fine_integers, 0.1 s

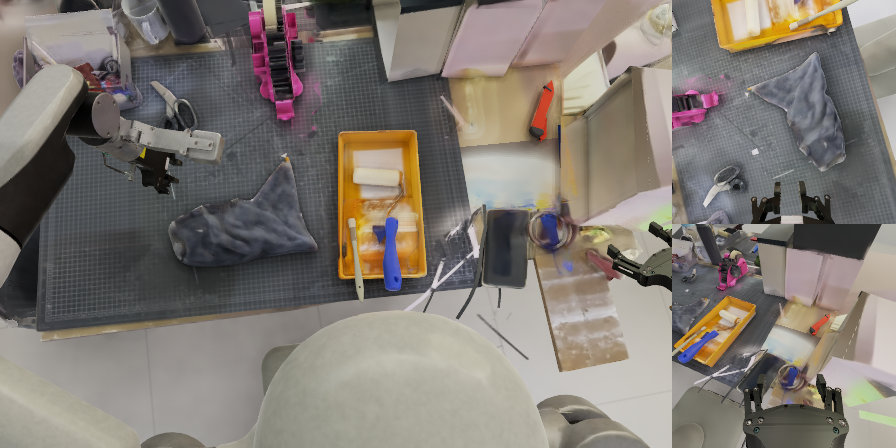R 253 -441 271, 78 29 -56, 36 -93 1, 69. L 476 279 185, 4 -20 -98, -97 23 -9, 24. Camera 116 30 1066, 26 -3 -97, -10 -99 0
25294,-44146,27089,-25901,-4844,-13834,6940,47614,27917,18536,18739,-23960,2781,2424

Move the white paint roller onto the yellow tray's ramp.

25294,-44146,27089,-25901,-4844,-13834,6940,46823,37005,19708,22195,-19832,4086,2486
